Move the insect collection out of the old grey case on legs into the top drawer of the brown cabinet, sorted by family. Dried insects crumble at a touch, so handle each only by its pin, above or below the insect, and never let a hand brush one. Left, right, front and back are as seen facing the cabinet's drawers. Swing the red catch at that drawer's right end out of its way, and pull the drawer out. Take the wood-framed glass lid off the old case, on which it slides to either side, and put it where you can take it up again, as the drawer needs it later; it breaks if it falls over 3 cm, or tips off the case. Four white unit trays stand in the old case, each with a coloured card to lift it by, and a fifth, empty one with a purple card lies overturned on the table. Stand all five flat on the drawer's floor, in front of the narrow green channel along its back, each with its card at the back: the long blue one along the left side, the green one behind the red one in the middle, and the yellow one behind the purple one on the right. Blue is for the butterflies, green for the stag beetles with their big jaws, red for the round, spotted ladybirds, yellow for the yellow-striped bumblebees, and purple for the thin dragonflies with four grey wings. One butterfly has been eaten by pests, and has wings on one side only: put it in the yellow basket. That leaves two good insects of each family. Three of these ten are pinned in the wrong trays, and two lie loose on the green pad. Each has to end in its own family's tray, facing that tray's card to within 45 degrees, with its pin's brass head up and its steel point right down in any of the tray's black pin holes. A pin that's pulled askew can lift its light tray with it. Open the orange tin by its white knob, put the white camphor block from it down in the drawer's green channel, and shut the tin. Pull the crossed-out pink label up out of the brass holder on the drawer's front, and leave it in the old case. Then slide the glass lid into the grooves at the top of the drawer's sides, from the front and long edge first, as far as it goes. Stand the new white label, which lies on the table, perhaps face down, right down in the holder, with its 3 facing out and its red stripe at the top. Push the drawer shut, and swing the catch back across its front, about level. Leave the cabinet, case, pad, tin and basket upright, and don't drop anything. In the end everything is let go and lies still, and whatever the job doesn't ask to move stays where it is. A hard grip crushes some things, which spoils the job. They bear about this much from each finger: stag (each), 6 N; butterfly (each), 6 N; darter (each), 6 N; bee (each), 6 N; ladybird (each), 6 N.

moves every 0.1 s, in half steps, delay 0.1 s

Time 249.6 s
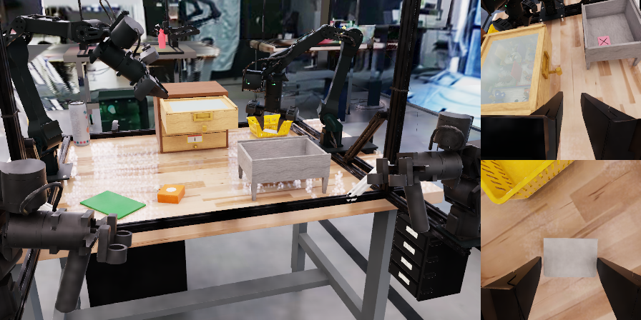C521 R530610616494597522596512475049 L455561537570565530524519405017

R486480489498476513500 L563466490513514515500
R486480489498478516500 L563466490513516515500
R486480489496478515500 L563466490513514515500
R484480488499478514500 L563466490513514515500
R484480488499476514500 L563466490513514515500
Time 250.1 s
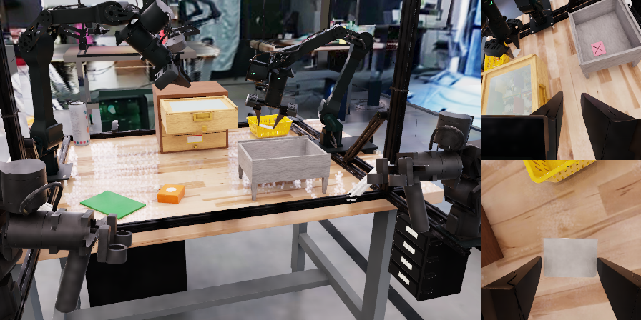C521 R525605613477596517597524496049 L472552534563571530507533406017

R487480488499476514500 L562464492515514514500
R484476485498472516500 L536480495508510509500
R481472483498468519500 L511492498
R479468481499466522500
R480470480499466522500
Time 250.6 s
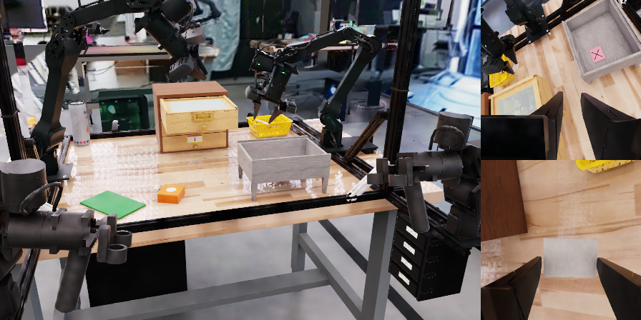C521 R521600610461592509591537517049 L480548533560574530497540408017

R480468480499466522500
R480468480500466520500
R479468479501464521500
R477466477500464523500
R480466477500466523500
